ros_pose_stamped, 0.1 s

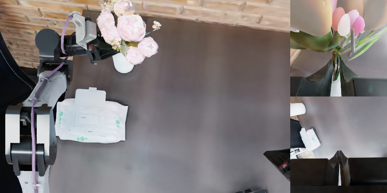R 118 -339 171, 72 18 -67, -54 -46 -71, 0. L 483 -36 157, -11 -99 4, -99 11 -1, 11. Camera 49 -11 1056, 30 -6 -95, -20 -98 0
right_pose: {position: {x: 0.1184, y: -0.3387, z: 0.1713}, orientation: {x: -0.800, y: 0.439, z: -0.301, w: 0.277}}
right_gripper: {position: 0.0000}
left_pose: {position: {x: 0.4828, y: -0.0363, z: 0.1571}, orientation: {x: 0.459, y: -0.520, z: 0.483, w: 0.535}}
left_gripper: {position: 0.0110}

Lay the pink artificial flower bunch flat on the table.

right_pose: {position: {x: 0.1186, y: -0.3386, z: 0.1714}, orientation: {x: -0.800, y: 0.439, z: -0.301, w: 0.277}}
left_pose: {position: {x: 0.4873, y: -0.0322, z: 0.1718}, orientation: {x: 0.475, y: -0.490, z: 0.467, w: 0.563}}
left_gripper: {position: 0.0000}
